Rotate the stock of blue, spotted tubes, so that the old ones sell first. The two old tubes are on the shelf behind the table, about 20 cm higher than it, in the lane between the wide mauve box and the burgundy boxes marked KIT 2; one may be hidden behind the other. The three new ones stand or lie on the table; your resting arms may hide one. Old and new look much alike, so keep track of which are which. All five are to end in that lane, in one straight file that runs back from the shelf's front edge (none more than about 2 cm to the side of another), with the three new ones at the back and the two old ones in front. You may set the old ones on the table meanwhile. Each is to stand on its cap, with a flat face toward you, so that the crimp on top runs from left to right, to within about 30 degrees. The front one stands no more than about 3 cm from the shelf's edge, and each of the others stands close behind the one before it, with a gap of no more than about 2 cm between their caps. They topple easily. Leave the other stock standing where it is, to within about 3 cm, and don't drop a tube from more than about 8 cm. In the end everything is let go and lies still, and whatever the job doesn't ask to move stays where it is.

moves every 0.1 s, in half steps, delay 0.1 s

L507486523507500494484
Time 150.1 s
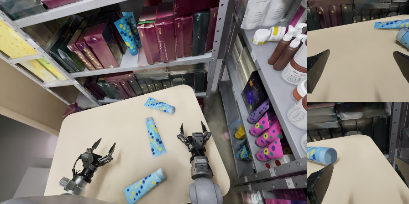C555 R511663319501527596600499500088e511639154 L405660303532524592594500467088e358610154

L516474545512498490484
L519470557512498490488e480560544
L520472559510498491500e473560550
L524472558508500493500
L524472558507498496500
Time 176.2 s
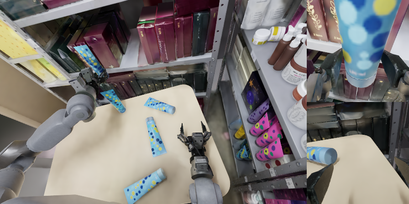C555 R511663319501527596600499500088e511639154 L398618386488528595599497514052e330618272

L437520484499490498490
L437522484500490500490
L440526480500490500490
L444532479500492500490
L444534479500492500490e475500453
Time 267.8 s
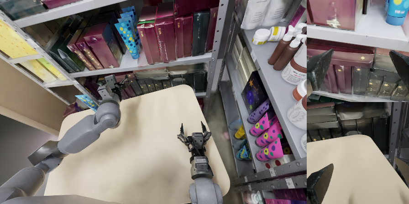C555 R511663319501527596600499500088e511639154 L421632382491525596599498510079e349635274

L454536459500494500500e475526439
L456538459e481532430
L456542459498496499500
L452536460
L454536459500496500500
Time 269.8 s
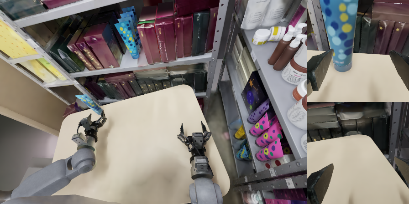C555 R511663319501527596600499500088e511639154 L377661347484524596598498517079e317620227

L479516485
L483514491497500503500
L483514493496502501500
L483512493
L483510493499502502500
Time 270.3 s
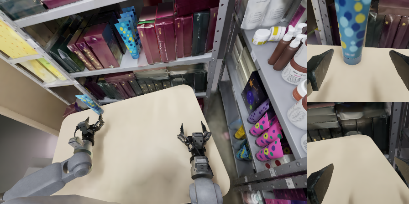C555 R511663319501527596600499500088e511639154 L372664344484525596599499516079e313614226

L486512494
L486512494498502501500
L486512494
L488508495501502502500
L493508496
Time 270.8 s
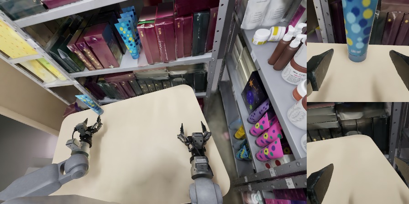C555 R511663319501527596600499500088e511639154 L369665343486525596599500514079e311610226

L497506497
L499504498
L499504498
L499504498
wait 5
L497514518
L494528537500502500500
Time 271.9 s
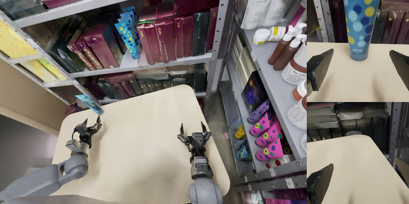C555 R511663319501527596600499500088e511639154 L369667344487525596599500514079e312611226

L488530550500502500500
L485524555
L487514554
L489508547
L493504538
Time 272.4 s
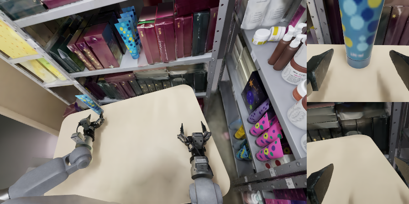C555 R511663319501527596600499500088e511639154 L367673356488525596599500512079e315617228

L494500523
L495498518
L496500520
L496498522
L498498520
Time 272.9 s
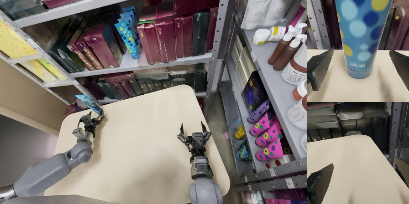C555 R511663319501527596600499500088e511639154 L366673361488525596599500513079e316619230

L497496518
L497498518
L497498518
L497498511
L497496505500500500460
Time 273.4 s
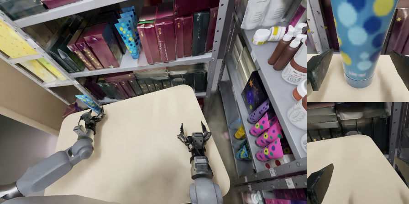C555 R511663319501527596600499500088e511639154 L366673364488525596599500513079e317621231

L499498502500502500460
L499496502500500500460
L499496502500500500460e504506493
L499496502500500500460
L500496500502500499460
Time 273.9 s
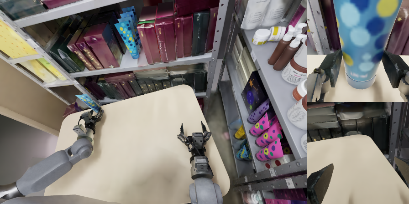C555 R511663319501527596600499500088e511639154 L366673364488526596599501512053e317621231

hold
hold
hold
hold
hold
hold
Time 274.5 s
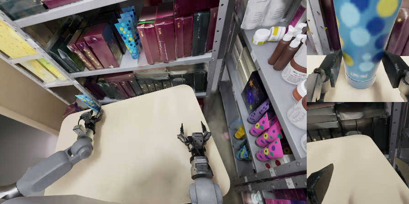C555 R511663319501527596600499500088e511639154 L366673364488525596599500512053e317621231

hold
L505478503
L510456505
L534436517500502500490
L560430526
L583424532
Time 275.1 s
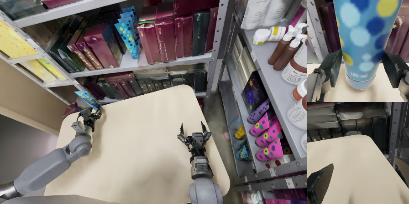C555 R511663319501527596600499500088e511639154 L371664367488527596599502512053e319623234

L591426533502504499490
L589430534
L583434532501502498490e557556545
L571446527e554548542
L559452522501502498490
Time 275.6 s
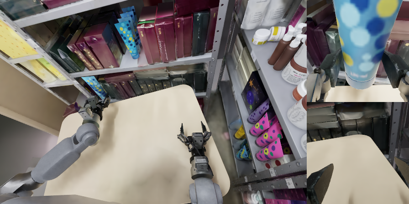C555 R511663319501527596600499500088e511639154 L392649374490527596600501510053e330634245

L552458522
L558462520
L558462520500502500490
L554464521
L554462521
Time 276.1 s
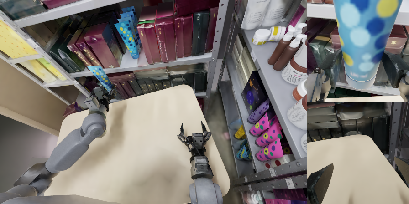C555 R511663319501527596600499500088e511639154 L406639379491527596600501509053e342641256

L556464521500502500490
L558464518
L554464519
L558466520500502500490e539492555
L558468520e536486556
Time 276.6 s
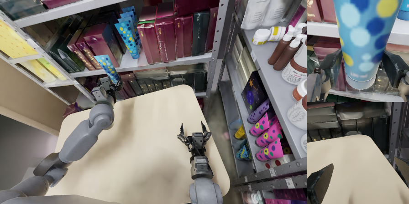C555 R511663319501527596600499500088e511639154 L420631384493528596600501507053e355643267

L556464521
L558466518500502500490
L533480511
L528484510
L531484512500500500490e516482533
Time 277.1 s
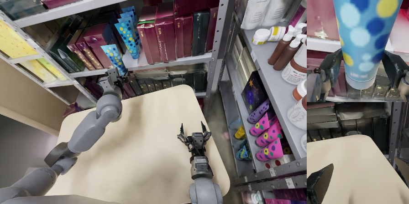C555 R511663319501527596600499500088e511639154 L430624387493527596600501507053e365641277

L539480511e515478537
L519484509
L528480510500502500490
L541472517
L529474514
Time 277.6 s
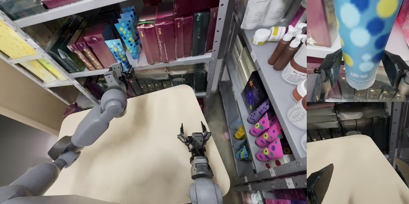C555 R511663319501527596600499500088e511639154 L439618390495527596600500505053e369638283

L510492505e500486515
L498504501e488490508
hold
hold
hold
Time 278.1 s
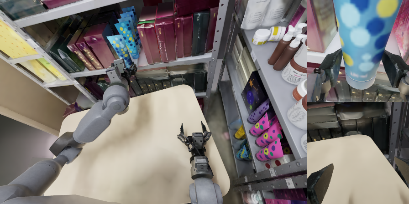C555 R511663319501527596600499500088e511639154 L441617391495527596600500505053e371635287

hold
L501506523
L503512545
L501514558
L504512555e498470528
L502506535e492472523
L501502531
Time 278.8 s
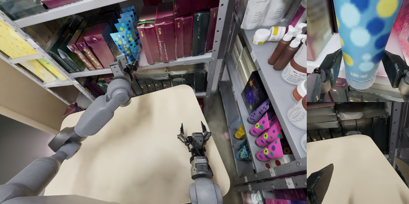C555 R511663319501527596600499500088e511639154 L441620402495527596600500505053e372632290

L503504532
L503506532
L504504526
L504504520e494480514
L503502518e492478515
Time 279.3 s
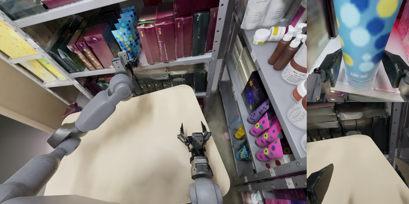C555 R511663319501527596600499500088e511639154 L442621408495528596600500505053e372628293

L500498515
L502504512
L503512510
L503514510
L504508505e493490506
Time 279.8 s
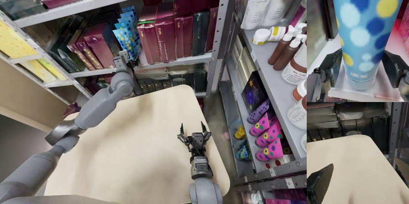C555 R511663319501527596600499500088e511639154 L442622412495527596600500506053e372626295

L504506501e493490504
L502506499
L499506498
L499506498
L499506498
L500506500
L500506500
L499504498
L500504500
L500504500
L500504500
L500504500
hold
L500504500499500498526
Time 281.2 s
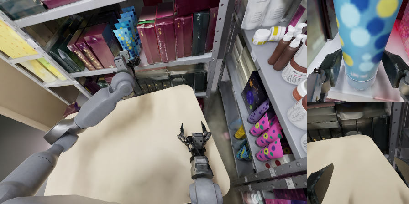C555 R511663319501527596600499500088e511639154 L442622412495527596600500505053e371625296

L500504500499500498526
L500502500499500498523
L501488502502500499508
L502488501
L502492499
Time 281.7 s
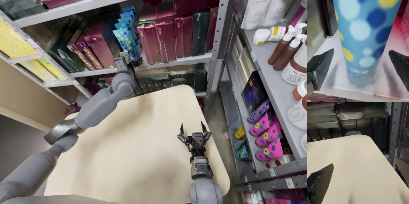C555 R511663319501527596600499500088e511639154 L442624412495528596600500505078e371625295

L502496499
L502496499
L499492477
L497488455
L497490440
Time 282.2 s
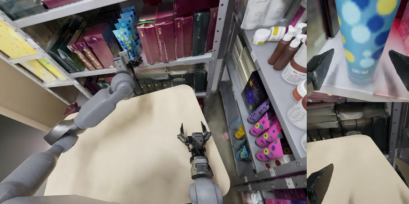C555 R511663319501527596600499500088e511639154 L442622408495527596600500506078e370626295

L496492439
L499482440
L498474446
L498474457
L495468449
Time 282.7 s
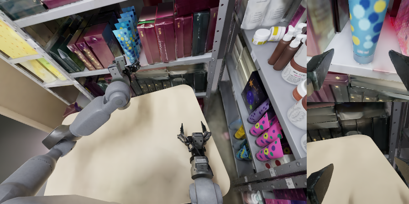C555 R511663319501527596600499500088e511639154 L441617394495527596600499505078e367628292

L495458435
L501466456
L504488484
L499504498
L498504499
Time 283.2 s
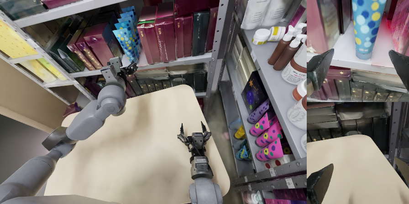C555 R511663319501527596600499500088e511639154 L440611386495527596600499505078e367629291

hold
hold
hold
hold
hold
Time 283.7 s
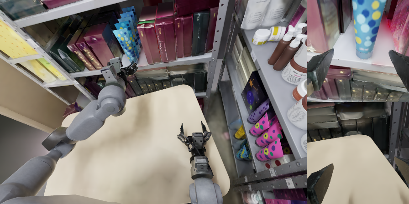C555 R511663319501527596600499500088e511639154 L440612386495527596600500505078e367629291

hold
hold
hold
hold
hold
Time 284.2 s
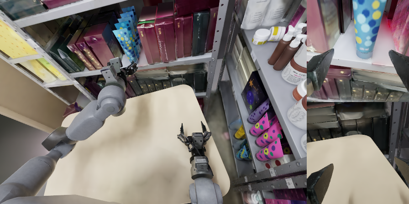C555 R511663319501527596600499500088e511639154 L440612386495527596600500505078e366629291

done
